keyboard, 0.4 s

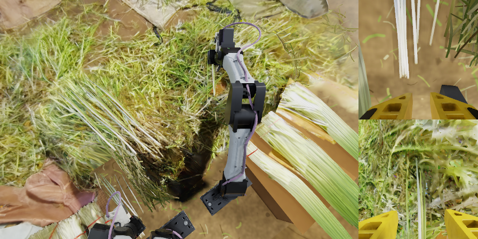R 183 744 603, -1 80 60, 100 1 1, 45. L -181 852 -138, -1 100 6, 73 -3 68, 17. Camera 998, 0 94 35, 100 0 0

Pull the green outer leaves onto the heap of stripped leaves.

L> a1 w1
